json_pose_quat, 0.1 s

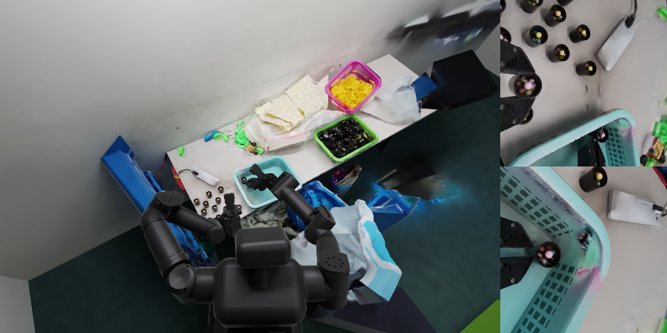R 603 39 26, 34 58 -74, 86 -51 0, 11. L 416 132 105, 64 14 -75, 21 -98 0, 27. Camera -103 25 1388, 51 0 -86, 1 -100 0
{"right": {"position": [0.603, 0.039, 0.026], "rotation": [0.178, -0.809, -0.464, -0.312], "gripper": 0.011}, "left": {"position": [0.416, 0.132, 0.105], "rotation": [0.039, -0.931, -0.099, -0.349], "gripper": 0.027}}

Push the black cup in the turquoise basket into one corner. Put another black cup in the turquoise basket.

{"right": {"position": [0.602, 0.041, 0.026], "rotation": [0.180, -0.809, -0.464, -0.312], "gripper": 0.010}, "left": {"position": [0.430, 0.124, 0.124], "rotation": [0.035, -0.930, -0.092, -0.354], "gripper": 0.016}}
